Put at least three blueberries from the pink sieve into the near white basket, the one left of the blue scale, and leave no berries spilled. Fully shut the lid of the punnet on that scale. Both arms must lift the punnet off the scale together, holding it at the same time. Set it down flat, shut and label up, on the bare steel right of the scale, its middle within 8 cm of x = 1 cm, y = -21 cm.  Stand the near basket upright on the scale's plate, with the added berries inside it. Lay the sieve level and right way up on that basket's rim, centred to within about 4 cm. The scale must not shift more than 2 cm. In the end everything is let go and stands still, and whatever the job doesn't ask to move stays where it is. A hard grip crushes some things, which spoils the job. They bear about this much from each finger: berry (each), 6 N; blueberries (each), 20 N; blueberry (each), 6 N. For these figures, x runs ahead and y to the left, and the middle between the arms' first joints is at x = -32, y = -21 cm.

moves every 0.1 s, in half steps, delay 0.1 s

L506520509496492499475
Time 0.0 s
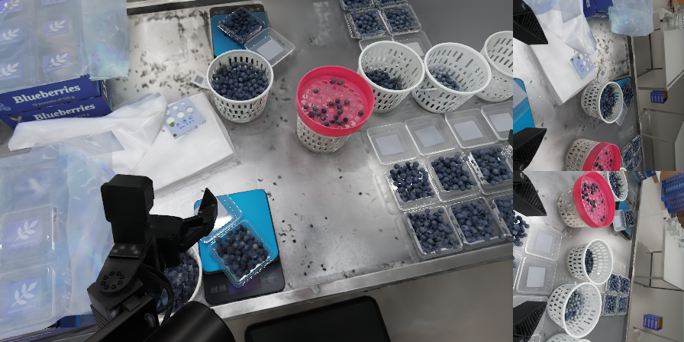C565 R630637340462558572589501545103e644627219 L469638306505559581600501493103e505629192

L515538517492484499476
L533562529489476494479
L538578536487468493490
L544586537485464491500
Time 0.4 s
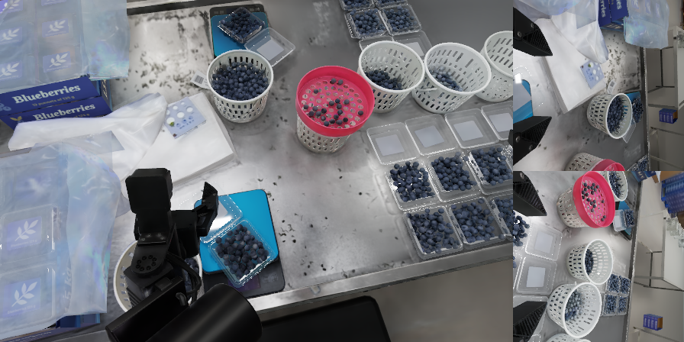C565 R630637340462558572589501545103e644627219 L469646309494563577600502506081e508630195

L544588535484462489500e531510540
L534584527483462491500
L521588520481456494500
L514596513479452494500
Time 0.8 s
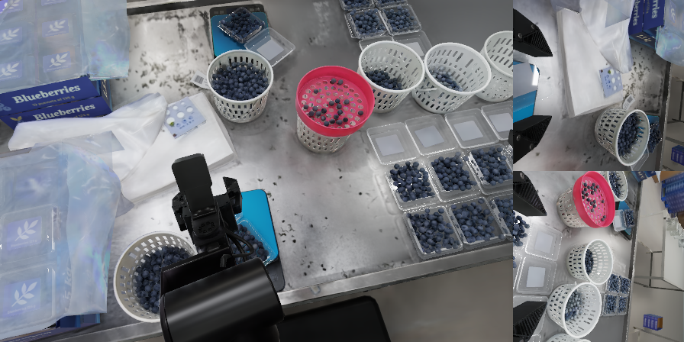C565 R630637340462558572589501545103e644627219 L476662315480571567595498530079e516632203

L515600509477448492500e487506536
L513590505477452492500e489506537
L514578501479462492500e491506535
L510542502489482496500
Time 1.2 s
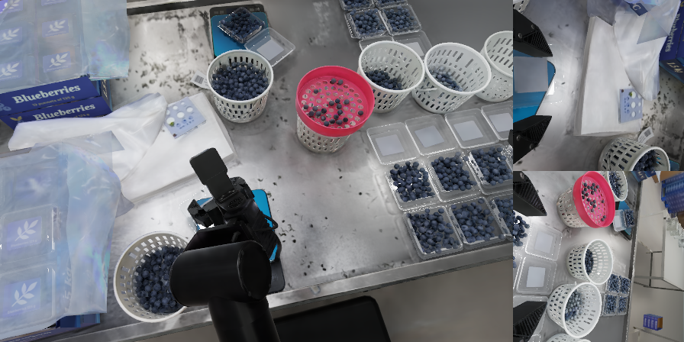C565 R630637340462558572589501545103e644627219 L478679317465580548581500559079e514633208

L503510505
L497498504
hold
hold
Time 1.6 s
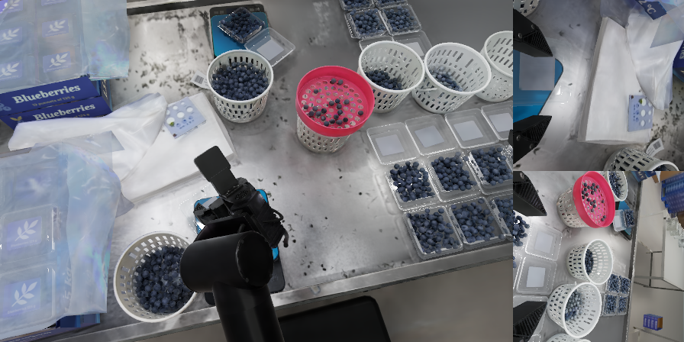C565 R630637340462558572589501545103e644627219 L479682317464582544578501562079e514633210

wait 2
L509512518495500495460
L518524534489500492460
L517528540491500492460
L510530534495502493478
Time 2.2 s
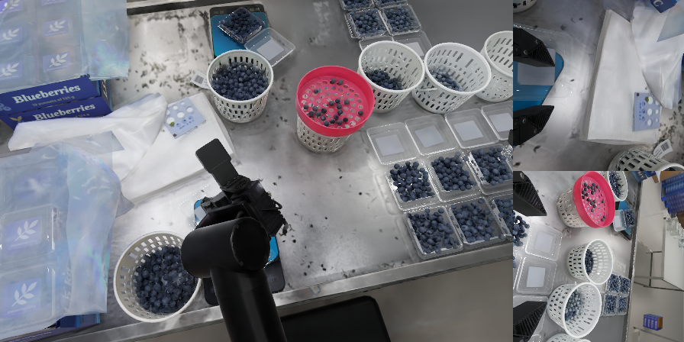C565 R630637340462558572589501545103e644627219 L481686321466585540578502562048e513634216

L504534523499500496490e459498513
L495534515e449498499
L490526500
L498508500
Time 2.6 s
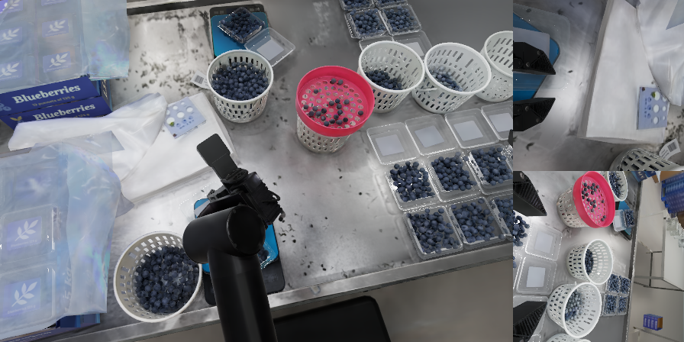C565 R630637340462558572589501545103e644627219 L481692325468586539578501563032e507634219

hold
hold
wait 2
L502500500500502500468
L500500500500502500468
